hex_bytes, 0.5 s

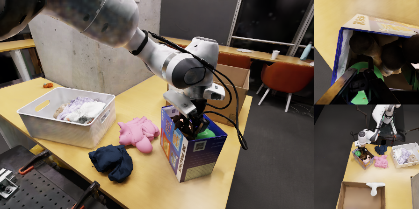R 152 422 502, 3 100 2, -49 0 87, 49. Camera 626, 3 52 85, 100 -5 0

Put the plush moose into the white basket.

8037FE80A800800800709
